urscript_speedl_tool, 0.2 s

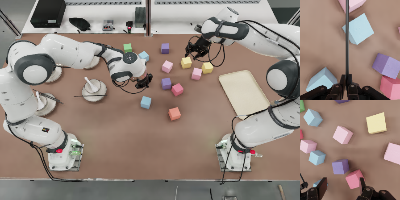R 263 861 747, -40 92 -3, 92 40 0, 61. L -19 983 607, 22 96 14, 79 -26 56, 5. Camera 1119, 0 89 45, 100 0 0

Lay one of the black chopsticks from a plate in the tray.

speedl(in_tool([0.003, -0.039, 0.094, 0.09, 0.01, 0.00]), a=5) # right
rq_move(87) # right
speedl(in_tool([-0.026, 0.108, 0.034, -0.13, -0.13, 0.40]), a=5) # left
rq_move(255) # left
